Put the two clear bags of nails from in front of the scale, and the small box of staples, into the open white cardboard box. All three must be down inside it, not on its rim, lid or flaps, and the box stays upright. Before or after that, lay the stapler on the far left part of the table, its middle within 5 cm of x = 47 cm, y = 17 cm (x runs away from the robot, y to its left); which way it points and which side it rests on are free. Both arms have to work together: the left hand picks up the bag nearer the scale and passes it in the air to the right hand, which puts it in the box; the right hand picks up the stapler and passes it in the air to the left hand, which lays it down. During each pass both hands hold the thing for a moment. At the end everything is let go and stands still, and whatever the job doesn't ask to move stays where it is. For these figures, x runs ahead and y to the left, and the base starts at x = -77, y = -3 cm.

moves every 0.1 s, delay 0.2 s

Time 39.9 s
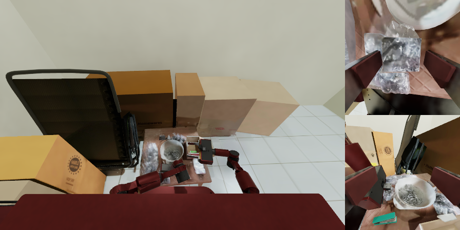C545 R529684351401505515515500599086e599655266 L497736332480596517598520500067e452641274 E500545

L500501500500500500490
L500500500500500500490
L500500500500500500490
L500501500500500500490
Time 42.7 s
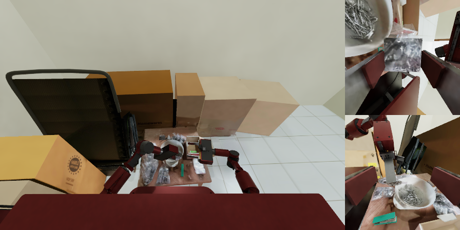C545 R529684351401505515515500599086e599655266 L516699345576564510565424497053e429654265 E500545

L512486508499500482500
L513485507499500482500
L515485504499501483500
L517484503498500483500
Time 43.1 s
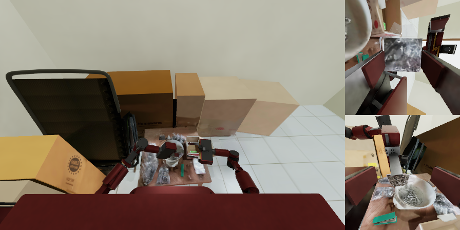C545 R529684351401505515515500599086e599655266 L521693348592538508539408498053e427652270 E500545

L518485502498500484500
L519485501499501485500
L516486500499500487500
L514488500499500489500
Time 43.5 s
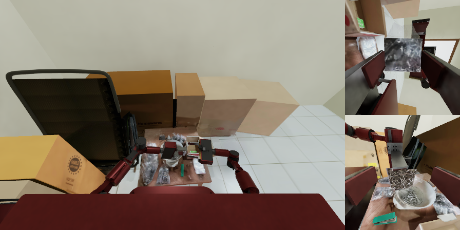C545 R529684351401505515515500599086e599655266 L527688349598518507518402499053e429650274 E500545

L508494500499500494500
L501498501
hold
hold
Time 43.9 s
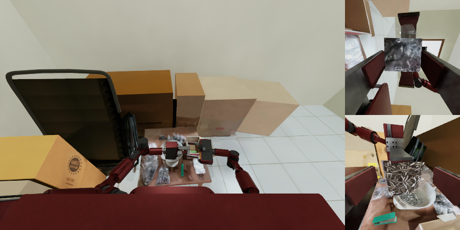C545 R529684351401505515515500599086e599655266 L531685349600506507506400501053e432646278 E500545

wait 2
R500500500500500500495
R500500500500500500495
R500500500500500500490
R500500500500500500490
